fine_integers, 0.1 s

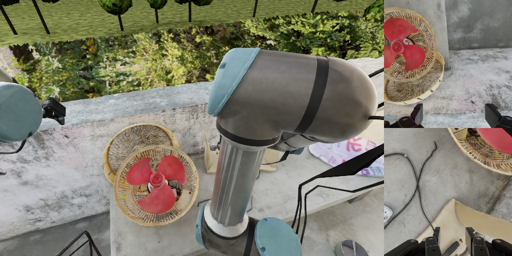R 473 -320 241, 24 16 -96, 72 63 29, 40. L 374 307 600, 44 0 -90, -1 100 0, 88. Camera -121 -1 937, 74 -17 -65, -23 -97 0
47321,-32040,24095,12323,26937,3712,3994,37420,30673,60012,-209,26872,-8,8758

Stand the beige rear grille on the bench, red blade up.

46147,-25524,22092,6699,28848,4287,3973,37421,30672,60016,-209,26872,-8,8760
